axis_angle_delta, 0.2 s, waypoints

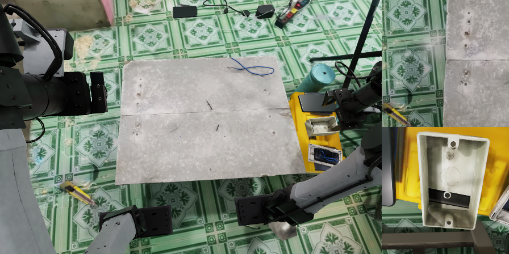R 270 -468 23, -5 0 -100, -100 -3 5, 91. L 277 249 298, 46 0 -89, -2 -100 -1, 98. Camera 79 64 668, 29 -7 -95, -10 -99 4

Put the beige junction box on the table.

right position: -0.4 -0.6 -0.1; rotation: -0.58 0.36 -0.73 1.6; gripper: 9.0
